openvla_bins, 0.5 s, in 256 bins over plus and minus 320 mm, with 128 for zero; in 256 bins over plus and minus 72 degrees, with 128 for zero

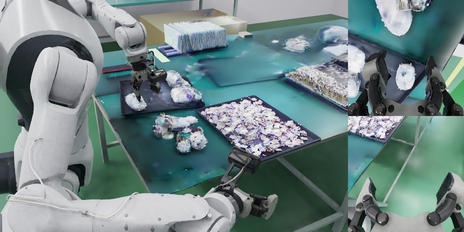R 201 191 774, 62 -7 78, 75 34 -57, 121. L -106 -80 1220, 22 89 39, -81 39 -44, 69. Camera 690, 0 -85 -52

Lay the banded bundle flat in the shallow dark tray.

128 128 128 128 128 128 255 148 138 95 123 123 112 145
